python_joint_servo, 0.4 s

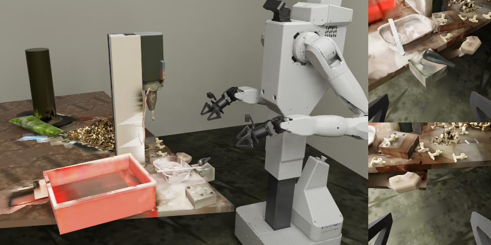R joints 30 -4 3 132 -3 -44 -4, 423 -197 160, 84 4 -54, 5 -100 1, 89. L joints -31 23 6 -128 12 32 23, 423 222 169, 77 -44 -47, -50 -87 0, 89. Torso joints -226. Base. Head -6 56. Camera 1232 1749 888, -31 -89 -34, -94 33 0
right.servo_j([0.527, -0.075, 0.060, 2.296, -0.057, -0.767, -0.062])
right.gripper.move(0.089)
left.servo_j([-0.541, 0.408, 0.096, -2.229, 0.205, 0.555, 0.409])
left.gripper.move(0.089)
torso.move(-0.226)
base.move(0.000, 0.000, 0.000)
head.move(-0.100, 0.979)

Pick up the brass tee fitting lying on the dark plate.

base.move(0.016, 0.008, 0.000)
